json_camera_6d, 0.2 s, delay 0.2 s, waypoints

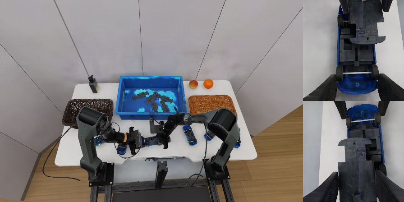R 41 229 989, -35 61 71, -11 -78 61, 44. L -57 248 1011, 71 31 64, 14 82 -56, 49. Camera 1018, 0 -55 -84
{"right": {"position": [0.041, 0.229, 0.989], "rotation": [-0.929, -0.137, -0.343, -0.112, -0.781, 0.614], "gripper": 0.044}, "left": {"position": [-0.057, 0.248, 1.011], "rotation": [0.694, -0.482, -0.535, 0.141, 0.819, -0.555], "gripper": 0.049}}

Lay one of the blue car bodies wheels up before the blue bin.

{"right": {"position": [0.022, 0.213, 0.984], "rotation": [-0.909, -0.154, -0.388, -0.101, -0.820, 0.563], "gripper": 0.034}, "left": {"position": [-0.057, 0.244, 1.008], "rotation": [0.751, -0.460, -0.474, 0.151, 0.818, -0.555], "gripper": 0.039}}
